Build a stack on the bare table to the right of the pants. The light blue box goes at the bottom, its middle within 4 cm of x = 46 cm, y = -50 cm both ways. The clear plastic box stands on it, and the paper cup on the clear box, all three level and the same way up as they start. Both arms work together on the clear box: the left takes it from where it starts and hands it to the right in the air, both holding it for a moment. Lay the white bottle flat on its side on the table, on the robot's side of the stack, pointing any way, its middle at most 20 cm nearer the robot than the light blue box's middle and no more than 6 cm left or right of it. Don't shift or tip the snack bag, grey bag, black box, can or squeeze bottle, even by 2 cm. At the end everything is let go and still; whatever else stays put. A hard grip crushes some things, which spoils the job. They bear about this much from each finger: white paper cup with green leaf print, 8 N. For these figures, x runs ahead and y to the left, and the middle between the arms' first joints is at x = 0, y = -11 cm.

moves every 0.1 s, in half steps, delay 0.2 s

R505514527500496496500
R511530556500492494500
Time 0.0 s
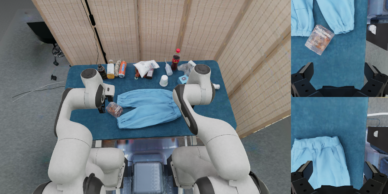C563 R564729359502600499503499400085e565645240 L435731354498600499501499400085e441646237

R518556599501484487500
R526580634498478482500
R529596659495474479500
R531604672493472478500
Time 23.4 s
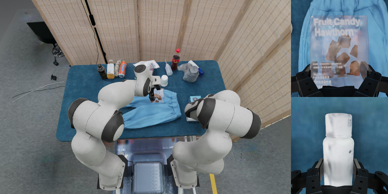C563 R600799358500600500501500400046e575642302 L514765390526597501502501400071e454643300

R498500506
R498500506
R499500504
hold
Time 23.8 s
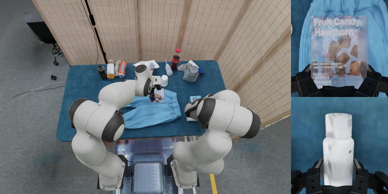C563 R600799358500600500501500400046e575642302 L514765390525597501502501400071e454643300

hold
hold
hold
hold
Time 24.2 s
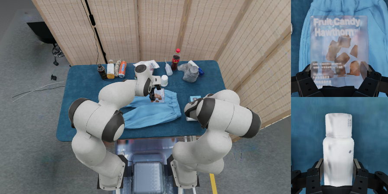C563 R599799359500600500502500400046e575642302 L514765390525597501502501400071e454643300

hold
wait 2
R500500500500500500522
R500500500500500500522
R500500500500500500522
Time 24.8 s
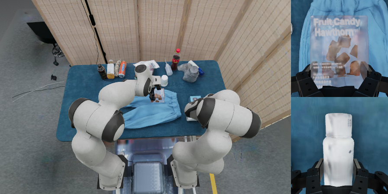C563 R600799358500600500502500400046e575642302 L514765390525597501502501400071e454643300

R498500499500500500515
hold
R497500497
hold
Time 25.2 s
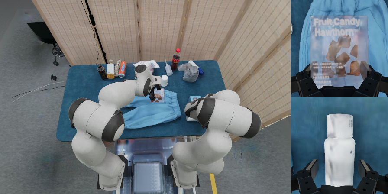C563 R600799359500600500502500400068e575642302 L514765390525597501502501400071e454643300

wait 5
R499476497
R499452497
R496420499
R494388504
R484354515501500503500
R474332522
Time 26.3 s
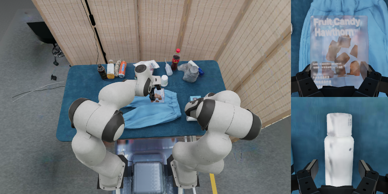C563 R599796359499600499502499400068e574641298 L514765390525597501502501400071e454643300

R444346545501502513517
R416370564501502526517
R390410582500502539515
R381444594498500544500
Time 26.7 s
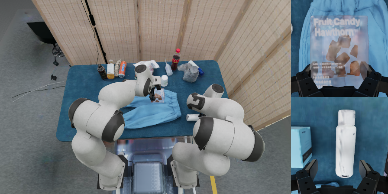C563 R594776364494600499503499400076e568637282 L514765390525597501502501400071e454643300

R383466599497500548500
R387478605495498547500
R387488605494498545500
R384490603494498543500
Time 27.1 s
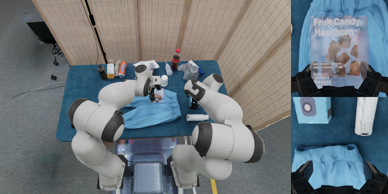C563 R571764378468595502501502400085e567638282 L514765390525597501502501400071e454643300

R379500576494498532500
R374504550495496519500
R392506525496496509500
R412502511
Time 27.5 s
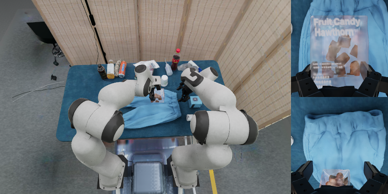C563 R555763389452588501501501400085e567639292 L514764390525597501502501400071e454643300

R440498507
R459496508
R480496507499506497500
R493498506499506497500
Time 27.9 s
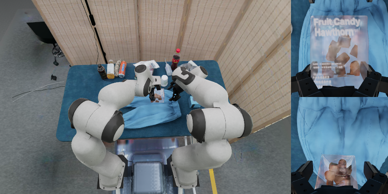C563 R540764390449586498505501400085e565640296 L514764390525597501502501400071e454643300

R502498507499506497500
R504498506499506497500
R504498506499506497500
R504498506
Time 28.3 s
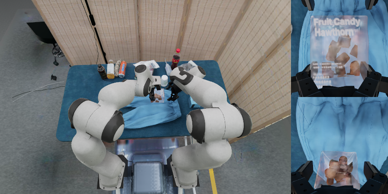C563 R538764390449586498505500400085e564640296 L514765390525597501502501400071e454643300

R502498505
hold
hold
R504498501
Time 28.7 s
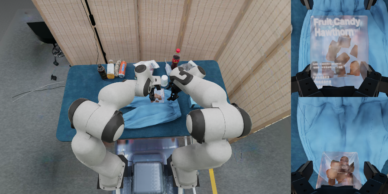C563 R538764391450586499502500400085e564640296 L514765390525597501502501400071e454643300

R504498500
R506498500
R504498500
hold
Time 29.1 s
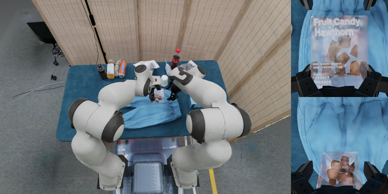C563 R538764391450587499502500400085e564640296 L514765390525597501502501400071e454643300

hold
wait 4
R495498496
R487498495
R480498497
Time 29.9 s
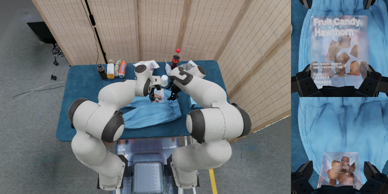C563 R538764391450587499502500400085e564640296 L514765390525597501502501400071e454643300

R475498497
R473498498
R470498499
R470498499
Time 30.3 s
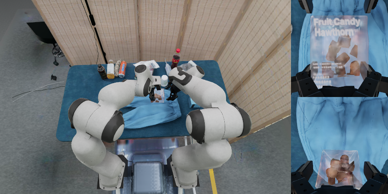C563 R536764391450587498503500400085e564640296 L514765390525597501502501400071e454643300

R470498501
R468498501
R467498502
R471498502
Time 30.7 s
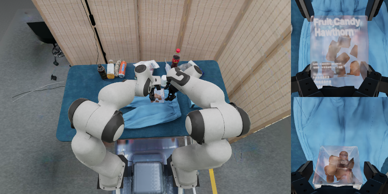C563 R533764390450587497504499400085e563640296 L514765390525597501502501400071e454643300

R471498502
R471498502
R471498502
R471498502501504503500
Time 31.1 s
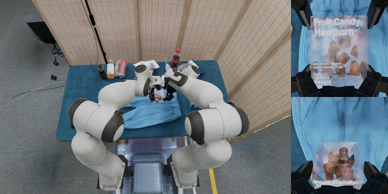C563 R529764390451587497504499400085e563640296 L514765390525597501502501400071e454643300

R478498502501506503500
R482498502501506503500
R488498504503506503500
R488498504503506503500
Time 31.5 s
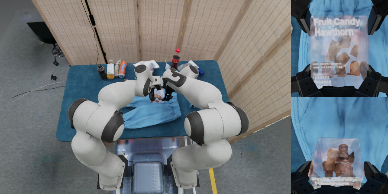C563 R527764390451587497505499400085e562640296 L514765390525597501502501400071e454643300

R488498504503506503460
R489498502502506505460
R489500500501504503460
R494500498501502503460
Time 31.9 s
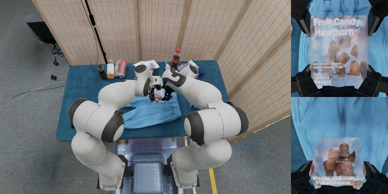C563 R527764390451587498504499400077e562640296 L514765390525597501502501400071e454643300

R494500498499502502460
R497500497499502502460 L504500500
L504500500
L506500500
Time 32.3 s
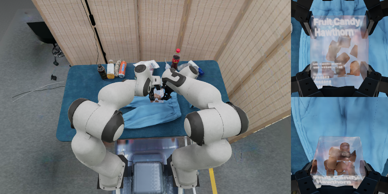C563 R526764391450587498503500400071e562640296 L513765390525597501501501400071e454643300

L506500500
L506500500
L506500500
L506500500
L506500500
L506500500
L506500500
L506500500
L506500502
L506500502
L504500501500496500514
